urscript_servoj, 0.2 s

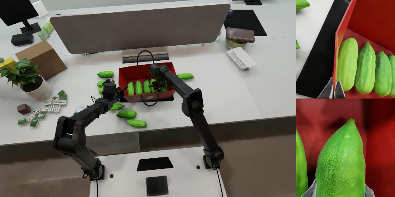R joints 27 146 135 -69 16 20, 495 -107 41, 27 -17 -95, 6 -98 19, 49. L joints -18 97 56 2 0 -42, 443 165 109, 72 -24 -65, 20 -83 53, 3. Camera -99 29 918, 50 -3 -86, -9 -100 -2
servoj([0.4727, 2.5424, 2.3493, -1.1956, 0.2815, 0.3465]) # right
rq_move(113) # right
servoj([-0.3098, 1.6874, 0.9789, 0.0278, -0.0030, -0.7376]) # left
rq_move(247) # left

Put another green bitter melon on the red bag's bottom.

servoj([0.4728, 2.5321, 2.3399, -1.1872, 0.3028, 0.3506]) # right
rq_move(237) # right
rq_move(255) # left
